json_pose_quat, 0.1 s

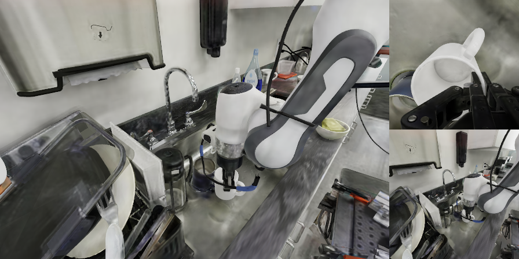R 493 136 -38, 2 -3 -100, -52 85 -3, 7. Camera 313 523 453, 52 -67 -53, -80 -60 -4
{"arm": {"position": [0.493, 0.136, -0.038], "rotation": [0.004, -0.272, 0.962, -0.017], "gripper": 0.007}}

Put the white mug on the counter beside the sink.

{"arm": {"position": [0.471, 0.114, -0.002], "rotation": [0.003, -0.256, 0.967, -0.017], "gripper": 0.000}}
